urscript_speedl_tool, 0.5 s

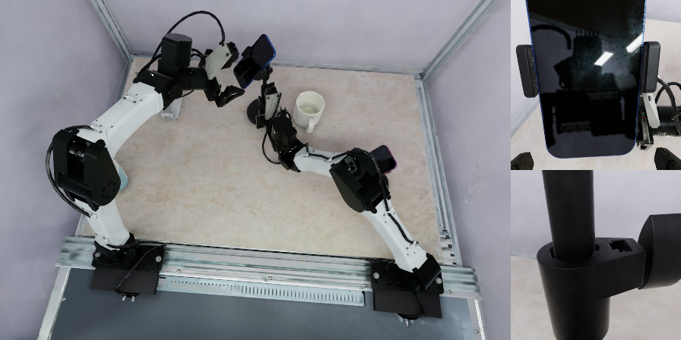R 34 800 572, -30 3 95, 95 0 30, 16. L -55 646 531, 79 46 40, 40 9 -91, 91. Camera 883, 1 93 37, 100 -1 0

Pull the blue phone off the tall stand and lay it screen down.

speedl(in_tool([0.001, 0.000, 0.000, 0.00, 0.00, 0.00]), a=5) # right
rq_move(255) # right
speedl(in_tool([-0.014, -0.003, 0.005, 0.01, -0.03, -0.02]), a=5) # left
rq_move(0) # left
